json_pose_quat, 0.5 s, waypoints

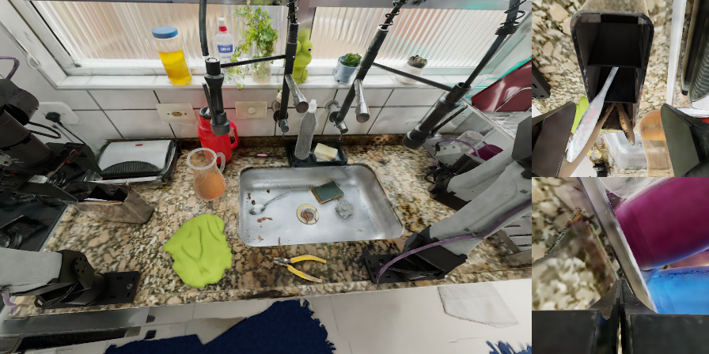R 267 -717 40, 57 -75 -34, -43 -62 66, 0. L 219 432 163, 0 3 -100, 99 -14 -1, 87. Camera -83 0 561, 60 -7 -79, -7 -100 3
{"right": {"position": [0.267, -0.717, 0.040], "rotation": [0.431, 0.815, -0.062, 0.383], "gripper": 0.000}, "left": {"position": [0.219, 0.432, 0.163], "rotation": [0.012, -0.756, -0.655, -0.009], "gripper": 0.087}}

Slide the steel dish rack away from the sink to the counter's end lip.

{"right": {"position": [0.270, -0.717, 0.039], "rotation": [0.426, 0.816, -0.055, 0.386]}, "left": {"rotation": [0.011, -0.756, -0.655, -0.009]}}
